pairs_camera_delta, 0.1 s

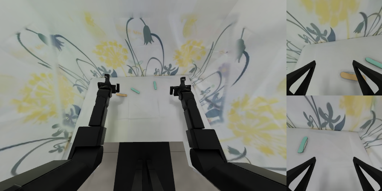R 278 -67 648, 6 -44 89, 99 -7 -10, 99. L -256 -88 639, -11 -47 87, 99 6 16, 99. Base. Camera 641, 1 -49 -87

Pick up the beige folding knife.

L: position x=+0 y=+0 z=+0 | base forward=+10 left=+0 turn_left=+0.0
